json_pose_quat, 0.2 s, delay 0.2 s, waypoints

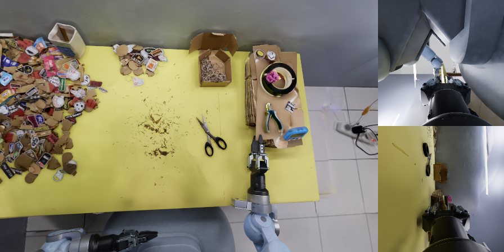R 381 -318 54, 100 -8 2, -2 0 100, 40. L 74 45 14, 12 -99 0, 0 0 -100, 21. Camera 306 3 703, 18 -12 -98, -3 -99 11
{"right": {"position": [0.381, -0.318, 0.054], "rotation": [0.524, 0.514, 0.475, 0.485], "gripper": 0.040}, "left": {"position": [0.074, 0.045, 0.014], "rotation": [0.041, -0.041, 0.706, -0.706], "gripper": 0.021}}

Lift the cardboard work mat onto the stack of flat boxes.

{"right": {"position": [0.334, -0.314, 0.056], "rotation": [0.526, 0.518, 0.472, 0.482]}, "left": {"rotation": [0.043, -0.044, 0.707, -0.704], "gripper": 0.022}}
